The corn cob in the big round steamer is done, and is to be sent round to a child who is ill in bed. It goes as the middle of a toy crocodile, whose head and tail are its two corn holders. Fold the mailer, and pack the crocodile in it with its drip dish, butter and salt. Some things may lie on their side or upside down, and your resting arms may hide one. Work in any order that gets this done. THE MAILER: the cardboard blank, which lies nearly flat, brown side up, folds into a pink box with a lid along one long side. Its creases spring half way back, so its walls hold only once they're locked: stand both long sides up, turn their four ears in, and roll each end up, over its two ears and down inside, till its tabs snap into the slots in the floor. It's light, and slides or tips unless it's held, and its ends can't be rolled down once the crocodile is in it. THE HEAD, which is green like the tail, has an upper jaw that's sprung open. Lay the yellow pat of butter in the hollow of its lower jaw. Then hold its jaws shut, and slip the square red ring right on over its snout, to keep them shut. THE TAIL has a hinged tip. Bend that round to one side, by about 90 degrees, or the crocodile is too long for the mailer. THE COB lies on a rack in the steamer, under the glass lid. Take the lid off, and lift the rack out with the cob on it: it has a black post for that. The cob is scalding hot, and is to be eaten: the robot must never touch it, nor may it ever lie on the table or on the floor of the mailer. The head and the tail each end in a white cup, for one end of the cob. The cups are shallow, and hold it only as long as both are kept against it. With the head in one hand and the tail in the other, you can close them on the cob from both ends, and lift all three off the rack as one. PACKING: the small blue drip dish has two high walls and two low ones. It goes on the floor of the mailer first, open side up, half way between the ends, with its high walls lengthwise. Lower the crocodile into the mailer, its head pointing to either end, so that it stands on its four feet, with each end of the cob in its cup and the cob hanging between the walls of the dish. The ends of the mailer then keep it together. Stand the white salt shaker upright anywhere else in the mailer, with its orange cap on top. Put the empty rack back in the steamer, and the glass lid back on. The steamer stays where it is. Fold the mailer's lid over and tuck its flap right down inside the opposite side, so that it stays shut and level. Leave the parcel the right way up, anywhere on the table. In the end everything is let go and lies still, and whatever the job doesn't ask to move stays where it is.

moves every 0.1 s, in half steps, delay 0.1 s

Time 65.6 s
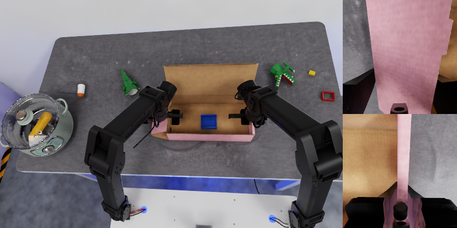C566 R550735339500600507600500492008 L463726342487599508599514494074

R484502493496498506493 L493404488498500496500
R484502493496498504493 L491426486495498484500
R484502493496496504493 L491440488495498474500
R486502493496496504493 L490448493494498470500
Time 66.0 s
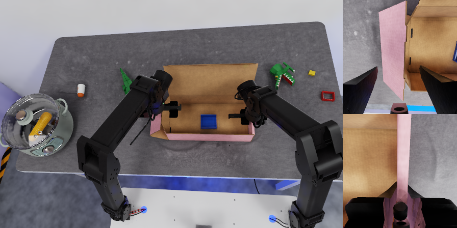C566 R550735339500600507600500492008 L464712341495600507600505495074

R488502493496496504493 L494448494496498468500
R488502493496498504493 L496448494496500466500
R488502493496496504493 L498446494496500466500
R488502493496496504493 L498466492497500478500
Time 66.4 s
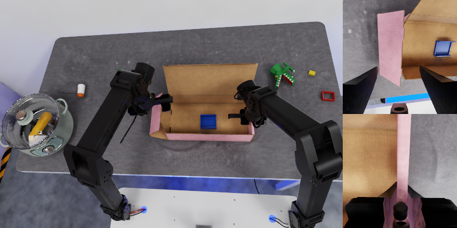C566 R550735339500600507600500492008 L463701342519598505598481499074

R488502493496498504493 L498484492500502492500
R488502493496496504493 L496494494
R488502493496496504493 L494496494
R488502493496496504493 L494496494
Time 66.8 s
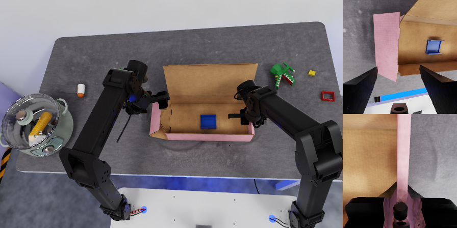C566 R550735339500600507600500492008 L464700341523597505597477499074

R488502493496496504493 L496496494
R488502493496496504493 L496498494
R488502493496498504493 L494498494
R490502493 L496498494
